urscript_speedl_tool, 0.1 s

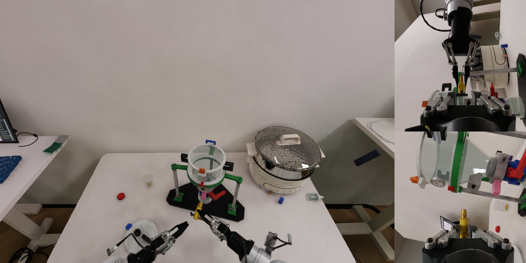R 2 625 308, -78 -5 63, 7 98 17, 16. L -47 638 270, 81 -16 57, 7 98 18, 30. Camera 833, -1 65 76, 100 1 0

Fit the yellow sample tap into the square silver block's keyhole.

speedl(in_tool([0.000, 0.000, 0.000, 0.00, 0.00, 0.00]), a=5) # right
rq_move(255) # right
speedl(in_tool([0.005, -0.003, 0.041, 0.00, 0.00, 0.00]), a=5) # left
rq_move(168) # left
